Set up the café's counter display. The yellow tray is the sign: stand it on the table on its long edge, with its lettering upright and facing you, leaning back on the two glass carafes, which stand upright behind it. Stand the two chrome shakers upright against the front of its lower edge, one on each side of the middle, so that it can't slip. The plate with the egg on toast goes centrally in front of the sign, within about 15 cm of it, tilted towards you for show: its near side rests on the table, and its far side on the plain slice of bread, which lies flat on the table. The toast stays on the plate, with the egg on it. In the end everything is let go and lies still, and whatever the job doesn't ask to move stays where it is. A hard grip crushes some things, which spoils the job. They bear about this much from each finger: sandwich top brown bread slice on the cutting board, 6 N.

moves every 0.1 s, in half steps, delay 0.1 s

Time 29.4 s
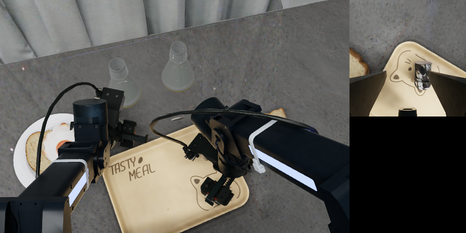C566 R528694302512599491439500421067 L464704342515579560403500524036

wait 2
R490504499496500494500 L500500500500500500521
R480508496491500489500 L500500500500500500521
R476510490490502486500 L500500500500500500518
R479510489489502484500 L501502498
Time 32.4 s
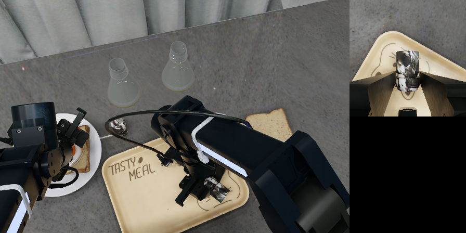C566 R519700300529593477438500421036 L446679318499589545444537426030

hold
hold
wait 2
R497496527514502515490
R494494555530506529490
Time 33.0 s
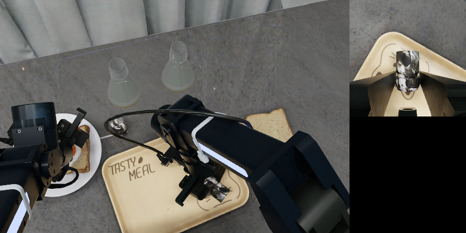C566 R519700300529593478438500421036 L446679318499589545444537426030

R488492580546508545490
R485494594553510549490
R481492599554510552490
R475490599556508554490
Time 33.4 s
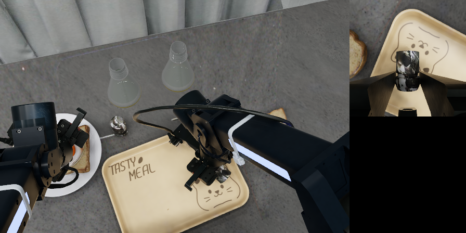C566 R519698313505600503433506426036 L446679318499589545444537426030

R475486601556508554490
R476480604557508555490
R476476604559508556490 L527506507496482494500
R476472604561508556490 L552510513491462489500
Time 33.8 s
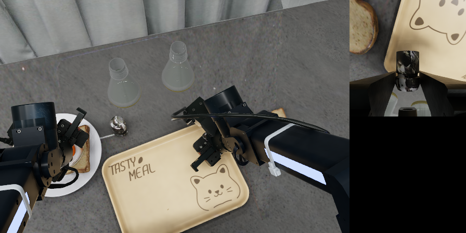C566 R517698329477591534426506433036 L446679319499589545446537425030

R476466604561508556490 L585520518487444483500
R478466602561508556490 L595528513484432480500
R482468593560508554490 L597530513482424479500
R484468585560508554490 L595528511482422479500
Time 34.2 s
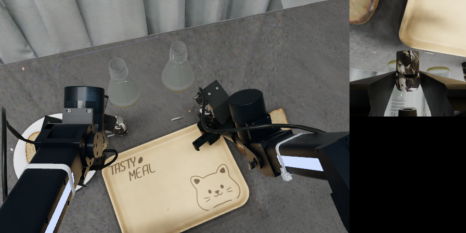C566 R514696349454559566419503442036 L465682324494593537482535408030

R488490561542504537490 L590532509482422479500
R490508543527502522490 L584536507479422480500
R490518524515498511490 L566546505482440485500
R494526513508498507490 L549554499486458491500
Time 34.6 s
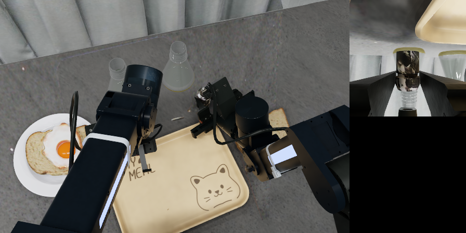C566 R512699357449541576417500444036 L482685329493596527522528407030

R496522507507498504490 L529566501491478497500
R496514505508498503490 L521572507494490500500
R497502503508498503490 L513568506495496503500
R498502499506498502490 L511558506
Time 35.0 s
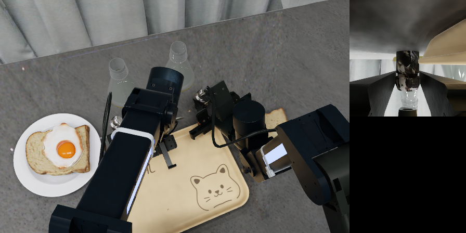C566 R512703358448539576417499444036 L489696331493597523535524410030

L504536501
L499518497
L495510496
L496510494
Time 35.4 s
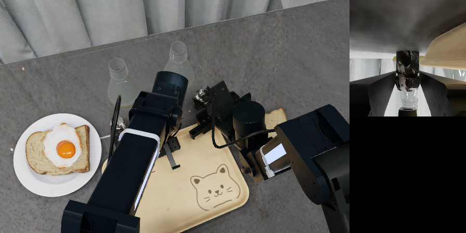C566 R512703359448538577417500444036 L490700332492597523536524410030

L496512494
L496512492
L496508494
L497504495
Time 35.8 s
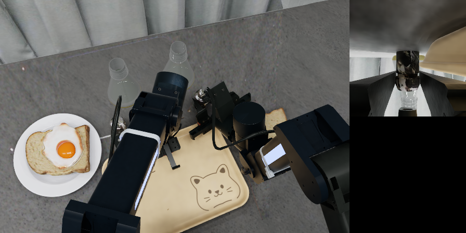C566 R511703359448537577417500444036 L490701332492597522536524410030

L497504497
hold
hold
hold
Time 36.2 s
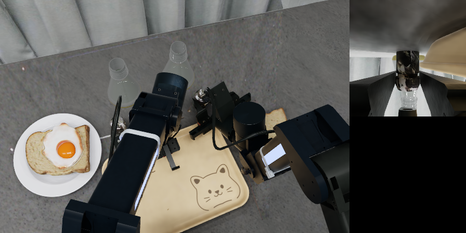C566 R511703359447536577417500444036 L490702331492597521536523410030

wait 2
R501502498498500499521 L500512500
R500502500500500500521 L500526500
R500502500500500500519 L501536503
R501494504 L501536503
R512476489 L508522490495500496500
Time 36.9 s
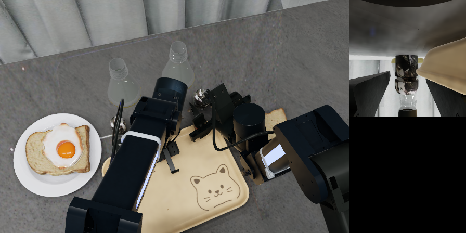C566 R511704358447538576418500443055 L489707331491598520536522409030

R524462472 L511512479490502492500
R556448460497492495500 L518506466484502490493
R580444451491480489500 L522508454480500489493
R611458457480464477500 L524508447478500490493
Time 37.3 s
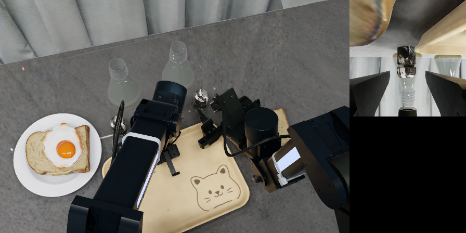C566 R518698351445541573420499440055 L490709329493598517536518409026

R627480462473452468500 L526508448478502490500
R630498459467444461500 L521506463484502492477
R627504456465442461500 L515506473487502494479
R600510460474434464500 L511506485493502496486
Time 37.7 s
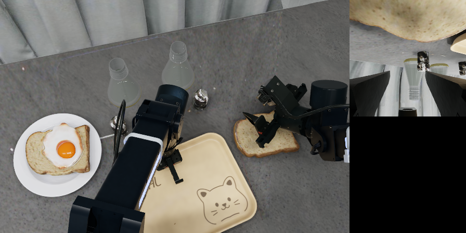C566 R544693346439562550437502422055 L493709323497600508537508407015

R582516464481428468500 L507506492497502497486
R564526473487422470500 L507506492497500497486
R558526477491420472500 L509506492
R559526482493422470500 L507488492
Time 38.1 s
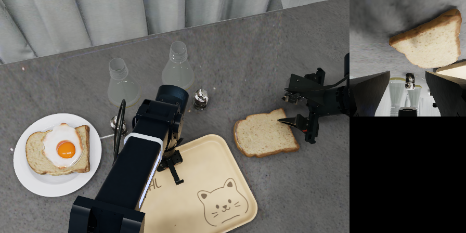C566 R561696344440578518476504403055 L493709322498600507537507407015

R560526484492424472500 L508472490
R552522484491436476500 L508452490500502500490
R540516482491448482500 L504434501
R520504484492470491500 L501414511513500504488
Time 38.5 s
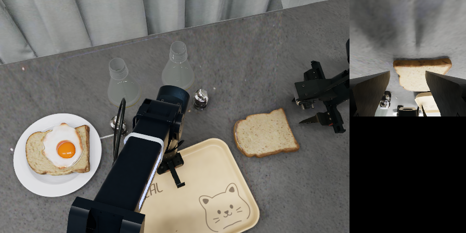C566 R572701345452587493519503402055 L494705319499600504536504407012

R508500484494486498500 L496402513517500506489
R500496487 L494394519522500510490
R501498492 L493392521526498511491
R501498492 L490394522535498514492
